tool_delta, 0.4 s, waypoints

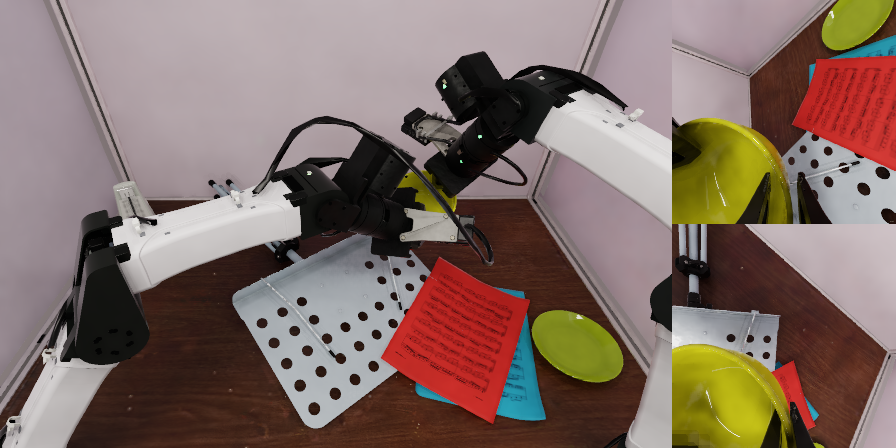R 177 369 563, -16 81 57, 77 -26 58, 6. L 140 413 486, 67 59 45, -13 69 -71, 20. Camera 661, 0 63 77, 100 0 0

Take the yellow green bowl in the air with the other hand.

R500500500500499500494 L499501501500499500480
